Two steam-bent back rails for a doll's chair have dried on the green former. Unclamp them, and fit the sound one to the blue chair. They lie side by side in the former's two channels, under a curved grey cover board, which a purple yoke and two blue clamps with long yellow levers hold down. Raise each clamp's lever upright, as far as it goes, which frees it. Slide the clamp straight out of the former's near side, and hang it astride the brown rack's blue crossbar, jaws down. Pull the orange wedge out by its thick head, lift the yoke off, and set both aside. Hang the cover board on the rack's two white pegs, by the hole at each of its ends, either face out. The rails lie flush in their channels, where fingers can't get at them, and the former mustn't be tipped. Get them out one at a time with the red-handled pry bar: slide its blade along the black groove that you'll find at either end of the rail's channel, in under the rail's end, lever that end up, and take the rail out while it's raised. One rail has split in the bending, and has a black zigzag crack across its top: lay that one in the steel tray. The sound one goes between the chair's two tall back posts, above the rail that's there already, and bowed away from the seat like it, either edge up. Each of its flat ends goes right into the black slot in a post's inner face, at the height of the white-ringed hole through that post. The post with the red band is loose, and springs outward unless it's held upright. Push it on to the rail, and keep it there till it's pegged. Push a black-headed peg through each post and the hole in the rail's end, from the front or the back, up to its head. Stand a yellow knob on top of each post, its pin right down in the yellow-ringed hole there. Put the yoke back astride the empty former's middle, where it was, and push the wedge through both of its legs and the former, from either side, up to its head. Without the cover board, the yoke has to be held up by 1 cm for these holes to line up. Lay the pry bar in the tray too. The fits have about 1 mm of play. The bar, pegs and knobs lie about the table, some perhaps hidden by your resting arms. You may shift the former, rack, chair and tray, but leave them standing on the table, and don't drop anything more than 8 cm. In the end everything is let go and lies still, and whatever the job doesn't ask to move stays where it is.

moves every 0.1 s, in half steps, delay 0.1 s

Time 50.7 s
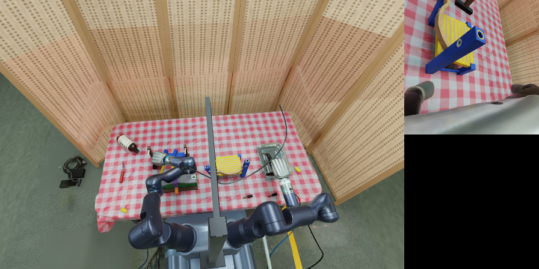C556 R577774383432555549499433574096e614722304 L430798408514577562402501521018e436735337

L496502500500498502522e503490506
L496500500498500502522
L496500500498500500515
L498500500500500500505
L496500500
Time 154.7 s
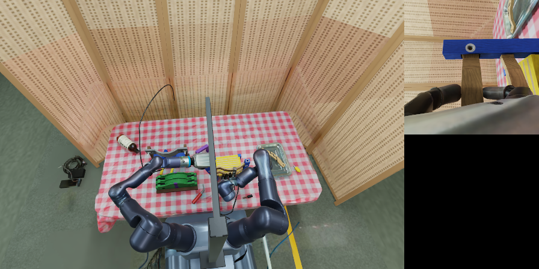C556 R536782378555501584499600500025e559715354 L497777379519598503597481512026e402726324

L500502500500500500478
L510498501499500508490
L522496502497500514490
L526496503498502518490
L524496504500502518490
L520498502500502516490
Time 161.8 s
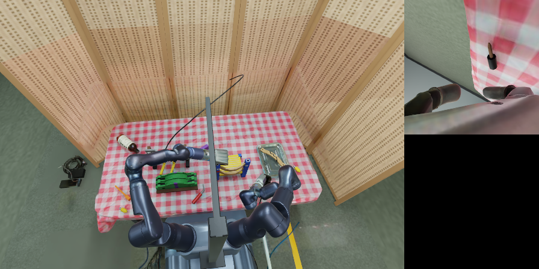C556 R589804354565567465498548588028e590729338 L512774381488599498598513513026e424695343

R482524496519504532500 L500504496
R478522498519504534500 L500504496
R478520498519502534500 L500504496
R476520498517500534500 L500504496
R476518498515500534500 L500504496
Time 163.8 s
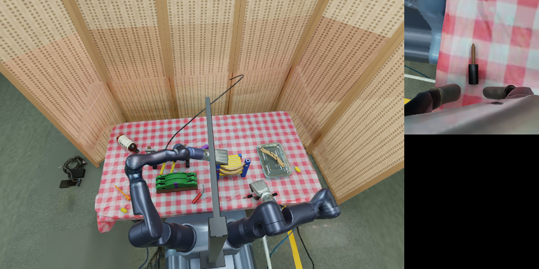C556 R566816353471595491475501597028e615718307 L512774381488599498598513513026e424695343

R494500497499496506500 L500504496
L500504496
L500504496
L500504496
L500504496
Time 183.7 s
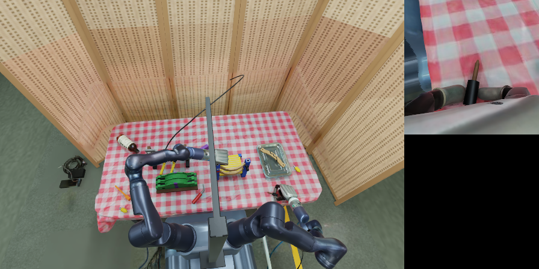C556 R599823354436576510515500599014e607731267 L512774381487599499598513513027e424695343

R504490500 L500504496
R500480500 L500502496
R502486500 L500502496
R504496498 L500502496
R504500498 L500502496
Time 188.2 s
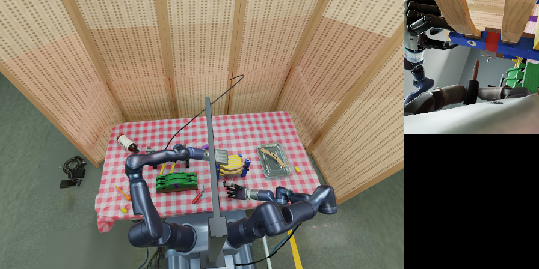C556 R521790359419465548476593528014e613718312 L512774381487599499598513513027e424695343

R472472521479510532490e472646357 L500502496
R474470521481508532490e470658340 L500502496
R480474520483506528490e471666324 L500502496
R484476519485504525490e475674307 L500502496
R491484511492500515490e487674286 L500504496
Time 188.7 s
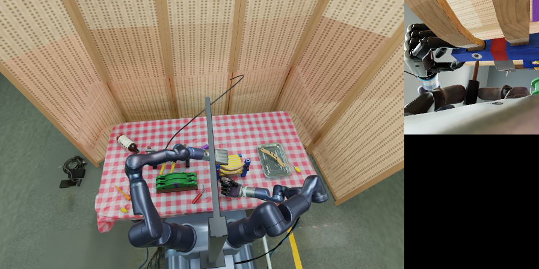C556 R516784365434455560454588515014e608718323 L512774381487599499598513513027e424695343

R494492501e500678263 L500504496
R496500498e509682248 L500502496
R496500496e512682244 L500502496
R496500498e512682244 L500502496
R496500498e512680244 L500502496
Re512680244 L500504496
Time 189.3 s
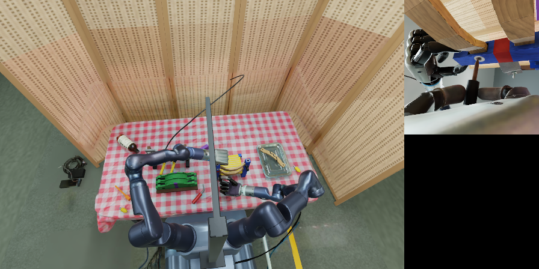C556 R515782366436453561450586513014e605718327 L512774381487599499598513513027e424695343

Re512680244 L500504496
Re512680244 L500502496
Re512680244 L500502496
Re512680244 L500502496
Re512680244 L500502496
Re512680244 L500502496
R498500502502496498490 L500504496
R495500506506492499490 L500504496
R497498510506494501490 L500502496
R497498510 L500502496
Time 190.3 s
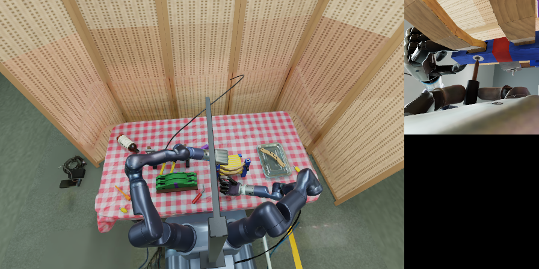C556 R514782366434452558450586514014e604717330 L512774381487599499598513513027e424695343

R497498512e479490528 L500502496
R497498514e477488530 L500502496
R497498510 L500504496
L500502496
L500502496
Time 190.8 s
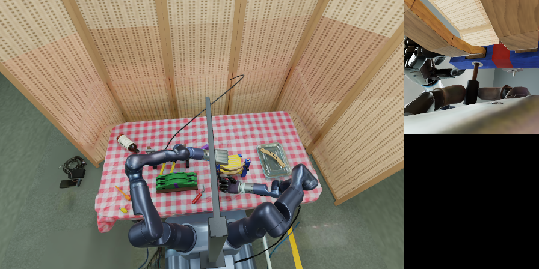C556 R514782368434452557450585514014e600716335 L512774381487599499598513513027e424695343

L500504496
L500504496
L500502496
L500502496
L500502496
L500504496
L500502496
L500502496
L500502496
L500502496
R499500510 L500504496
R498500520 L500502496
R496500520 L500502496
R497500512e476492524 L500502496
R497500510e475490526 L500502496
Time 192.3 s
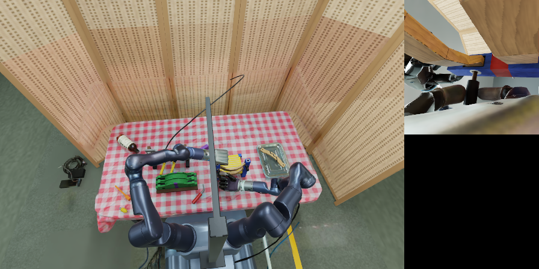C556 R513782371434452557450585514014e598716337 L512774381487599499598513513027e424695343

R499498514 L500504496
R498498516 L500504496
R499500514 L500502496
R497500512e474494521 L500502496
R497498506e480494516 L500502496
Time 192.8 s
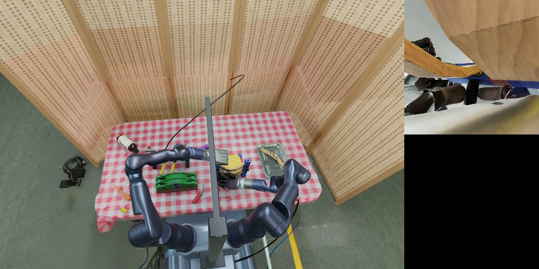C556 R513782374434452557450585514014e593715341 L512774381487599499598513513027e424695343

R499498506 L500502496
R500498504 L500502496
R500498504 L500502496
R499498506 L500502496
R500498504 L500502496
R500498504 L500502496
R500498504 L500502496
R500498504 L500502496
R500498504 L500502496
R500498504 L500502496
R500498504 L500502496
R500498504 L500502496
R500498504500500500514 L500502496500500500524
R500498504500500500514 L500502496500500500524
R500498504500500500511 L500504496498500500519
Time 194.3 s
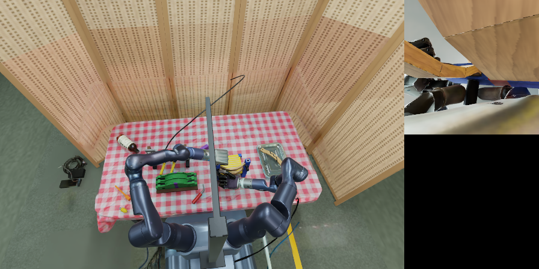C556 R513782375433452557450585513015e591714343 L512774381487599499598513513032e424695343

L502500500498500500506
hold
hold
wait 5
R518514484 L502470500502500498500
R533526467502500500500 L504442500
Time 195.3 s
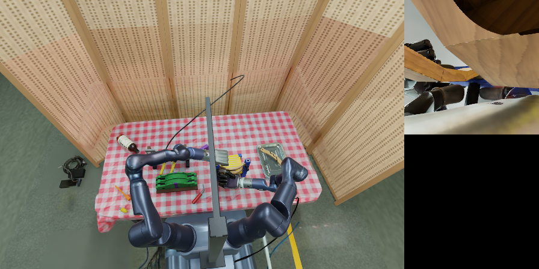C556 R513782375434452557450585513018e591714342 L512774381487599498598513513040e424694343

R533530453513500495517 L486430503511492493496
R521522450521498494517 L466438501519484490500
R514516459519500496510e514524479 L455454504519484492500
R506512464519500496500e512520483 L445474509519484494500
R500510464519500494500 L433492505517482494500
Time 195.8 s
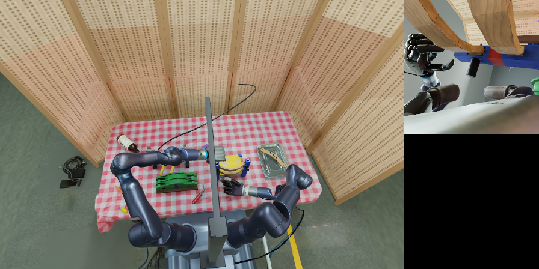C556 R519788364430447548453585525031e597720336 L506760380494600507597504524040e418679336

R498512464521498492500 L421502502517480496500
R495512469519498492500 L426510501513480495500
R491510471519498492500 L428520497508482497500
R489508471519496492500 L426528495506482499500
R492506481513498495500 L446520495504488498500
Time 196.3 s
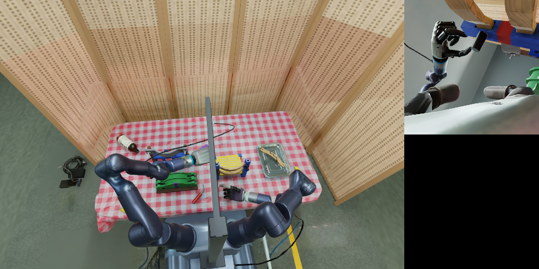C556 R518790355424445534459582540031e600724331 L489762380496598518593497538040e415669329

R487504485513498495500 L448522493504488500500
R484506480517496492500 L440528492506488501500e480514496
R482508476517496490500 L431536485504484500500
R487506485511498493500 L453526489504490500500
R485504486511498495500 L455526485502490500500
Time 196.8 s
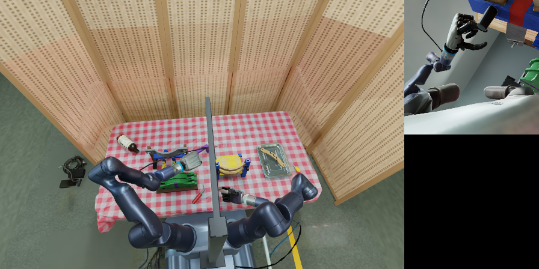C556 R515792350419447523463578551031e602726328 L475768378493597522588495547040e410673328

R481506484517494492500 L443530484504490502500
R478506482517494492500 L432538479502488502500
R483504488513496493500e508512481 L453526485502492500500
R483504488511496493500e508512481 L455526483502492500500
R479506486517494492500 L446530480502490502500
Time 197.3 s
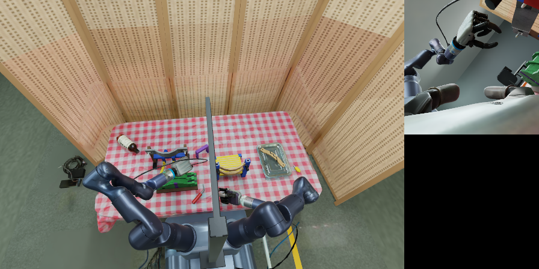C556 R510794346414450511466573559031e603729324 L462775374490596525584495553040e403679326

R475506485517494492500 L434538475502488504500
R483504490511496495500 L455526483502492502500e466530475
R483502492511496493500 L456526481502492500500e465530470
R479506492517492490500 L446528479504490502500
R475504491515492491500 L434536473502488504500
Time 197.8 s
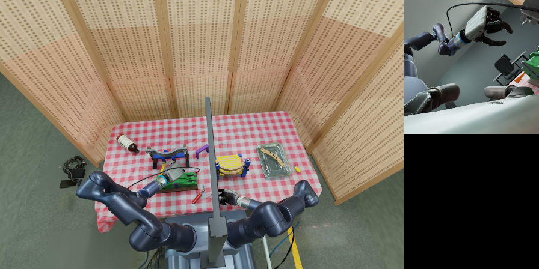C556 R506795343410457498467566568032e604731322 L449782370486595527580495560040e395687320

R482504494511496493500 L456524479500492502500
R480504494511496493500 L456524479502494502500
R479506494515492491500 L448528475504492502500
R475504493515492491500 L435536467502490504500
R482502496511494495500 L456524478502494502500
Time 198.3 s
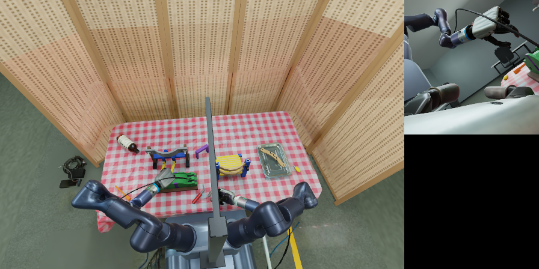C556 R501797341407466486468559574032e603733320 L436789365482594528575495565040e390693314

R482502496511494495500 L456522478502494504500e481520464
R480508496515492489500 L448526473502492504500e478524458
R474504497515492491500 L437532466502490504500
R484502498509494495500 L458522476502494502500
R484502500511494493500e497510492 L458522474502494502500
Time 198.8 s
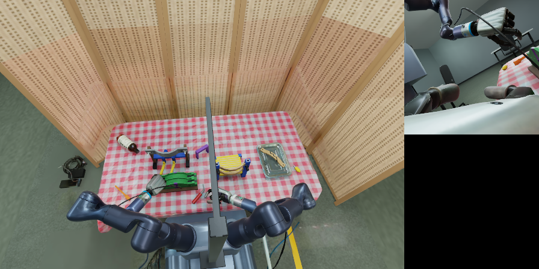C556 R496799340406476476467552579032e602736320 L423795358477593528571497570040e385699305

R480506500517490490500e497512494 L451524471504492504500
R478506500515490491500 L438532462501490506500
R484504498509494495500 L458522474502494502500
R484502500511494495500 L458520474502494502500
R482506502515490491500 L451524469502494504500
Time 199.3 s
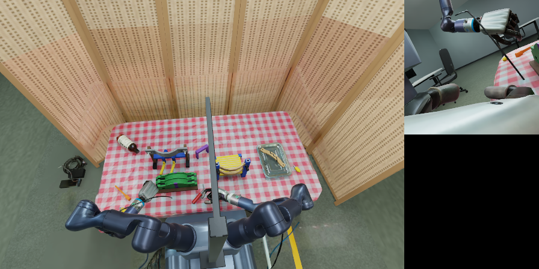C556 R492801340407488466464544582032e601737320 L411801352472592529567497574040e383704299

R480504504517490492500 L440530460501492506500
R484502502511492495500 L461520472502494504500e493516465
R486502503511492495500 L461520470502494502500e496516463
R485508505515490491500 L451522467502494502500
R481506506517490492500 L440526460501492506500
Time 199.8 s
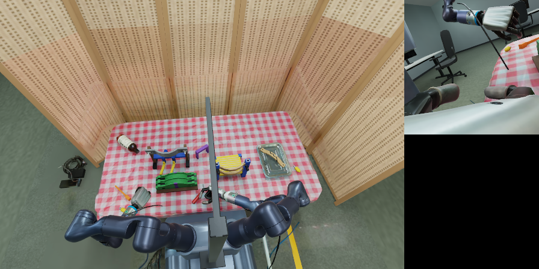C556 R489803340410500457460536584032e598738324 L399806345468590529563498578040e382709291

R485504505511492493500 L461518470502496504500
R487504505511492493500 L463518468502496504500
R489506505515490491500e489500513 L453520465502494504500
R487508507517488492500e486500515 L442526456502492504500
R489506505511492495500 L461518470502494504500
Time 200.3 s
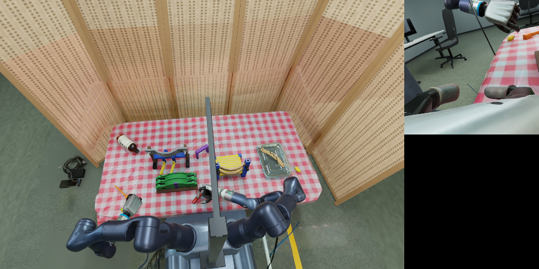C556 R486805342415513450455528585032e594737329 L386811337462588528558499581040e383715285

R489508507515488491500 L463518468502496504500
R487514513523484486500 L453520463502494504500e510526461
R489508511517488492500 L465516468500496504500e507518467
R491508509515488491500 L491506487
R493516511523482486500
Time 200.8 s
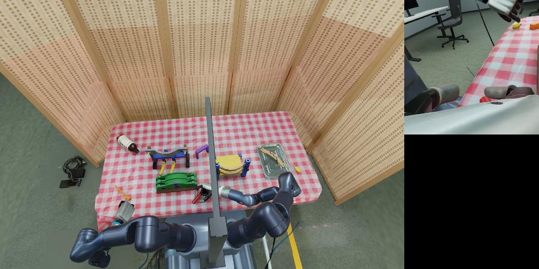C556 R484808344422529444447519583032e590736334 L377815330458587528555500584040e384720278

R494518518527480487500
R496520520527478487500
R498520520530476485500
R500518518528478485500
R503512510515486491500e496498504
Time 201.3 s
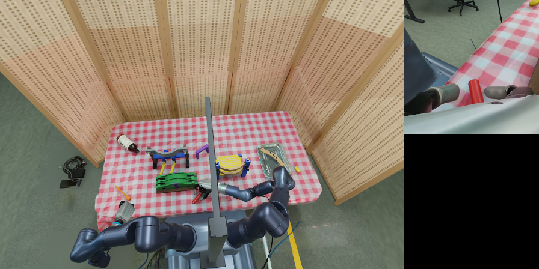C556 R484813349438552441434507575032e584733340 L377815330458587528555500583040e384720278

R503510508513488493500e500502498
R505512511515488493500
R503510510515488495500
R501508508513490495500
R500504504506494497500
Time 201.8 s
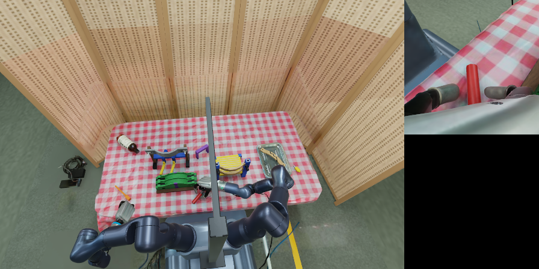C556 R485816353448564443427502568032e583732341 L377815330458587528555500583040e384720278

R500504502504496496500
R504508504508494497500
R505508507508492497500
R503508506508492497500
R502504502504496496500
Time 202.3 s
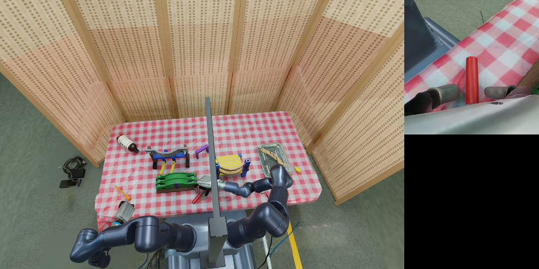C556 R486817354453569445423500564032e582732342 L377815330458587528555500583040e384720278

hold
hold
hold
hold
R491510489
R486520482
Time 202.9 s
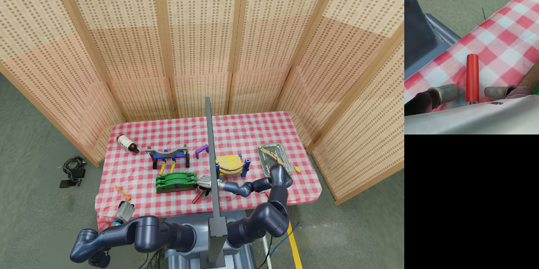C556 R486818354455570445423500564032e581732342 L377815330458587528555500583040e384720278

R486520482
R489516487
R491514489
R491514487
R495512491
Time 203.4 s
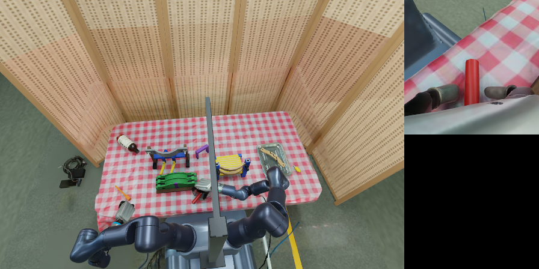C556 R483822351455570445423500563032e579736341 L377815330458587528555500583040e384720278

R496506496500500500465
R500504500500500500465
R500502500500500500485
R500502498500500500485
R500500498500500500485
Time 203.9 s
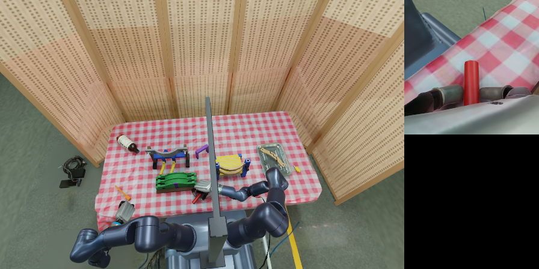C556 R482823350455570445423500563018e578737341 L377815330458587528555500583040e384720278

R500492498
R500482500
R502484502
R500492504
hold
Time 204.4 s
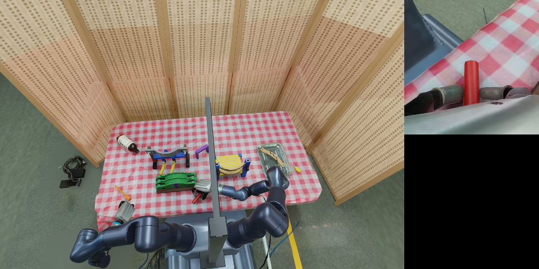C556 R482821350455570445423500563018e579736341 L377815330458587528555500583040e384720278

Re505506494
Re505506494
hold
hold
hold
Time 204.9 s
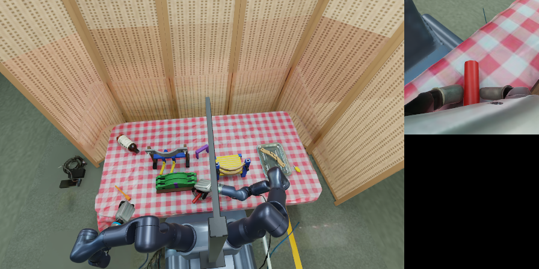C556 R482821350455570445423500563018e580734341 L377815330458587528555500583040e384720278

R501468508504500498490
R504434517506500497490
R509404533507504495490
R514396542509506493490
R518394546511506493490e501386528
R521396550511506491490
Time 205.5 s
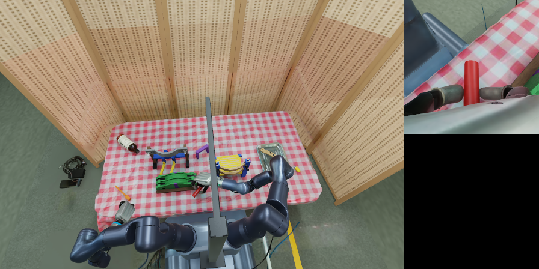C556 R484801355458575450423499564018e580717348 L377815330458587528555500583040e384720278

R524396557511510493490
R526400561513512495490
R534408566515514495490
R539414570514516497490
R542434566510516499490e529446469
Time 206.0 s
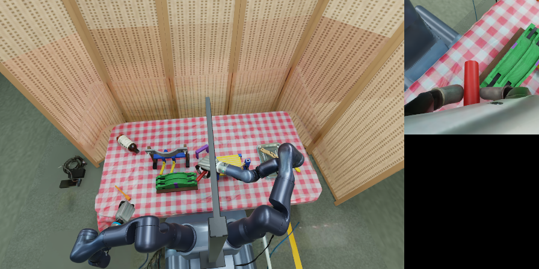C556 R491776369458582462429496570018e582690347 L377815330458587528555500583040e384720278

R541454556508514501490
R541466550506516501490
R527478535504510500490
R531484535502512502490
R544488543504516504490
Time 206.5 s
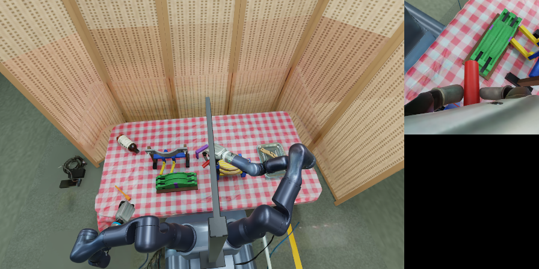C556 R500766382453584472438491578018e587682341 L377815330458587528555500583040e384720278

R555486556506522503490
R535492536504514502490
R537500532502514504490
R551508537502518504490
R562510546502522504490
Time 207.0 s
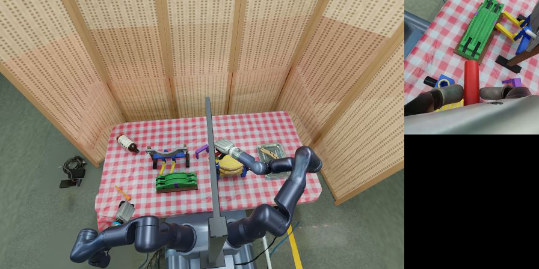C556 R510765392447583482450487586018e592683338 L377815330458587528555500583040e384720278

R539506530502514504490
R540512524502516504490
R550518527499520506490
R565524535499524508490
R544516522500516504490
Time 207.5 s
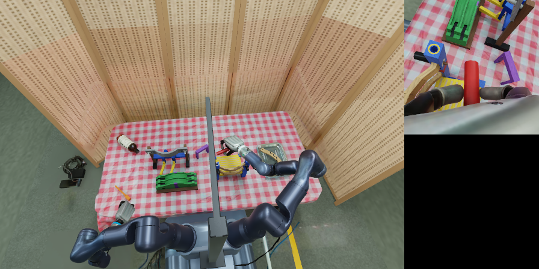C556 R523768400441580492466485593018e597688336 L377815330458587528555500583040e384720278

R541520516500516504490
R552526519499520506490
R566534523499524506490
R543522512500516504490
R541524508498514504490
